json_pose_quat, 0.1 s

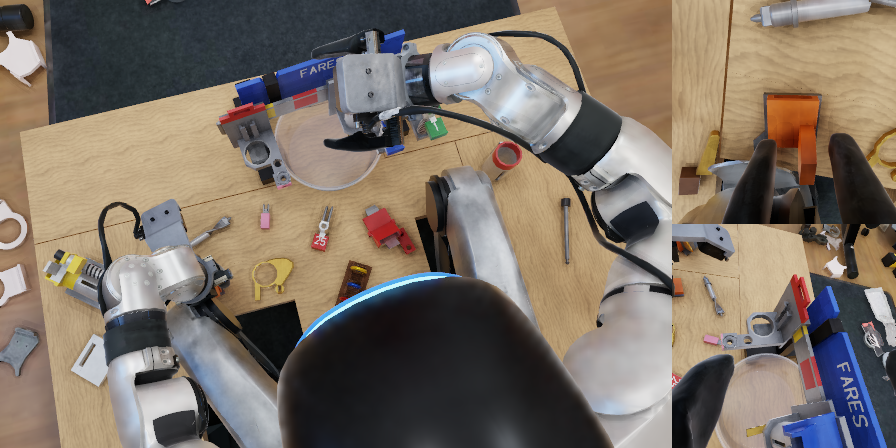R 359 -60 427, 42 70 -58, 90 -26 35, 85. L 261 172 204, 1 0 -100, 8 -100 0, 32. Camera 118 34 942, 21 -9 -97, -38 -92 0
{"right": {"position": [0.359, -0.060, 0.427], "rotation": [0.130, -0.659, -0.596, -0.440], "gripper": 0.085}, "left": {"position": [0.261, 0.172, 0.204], "rotation": [0.002, 0.999, 0.040, 0.003], "gripper": 0.032}}

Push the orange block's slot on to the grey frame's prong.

{"right": {"position": [0.359, -0.060, 0.426], "rotation": [0.131, -0.660, -0.595, -0.439]}, "left": {"position": [0.261, 0.170, 0.203], "rotation": [0.004, 0.999, 0.040, 0.004], "gripper": 0.031}}
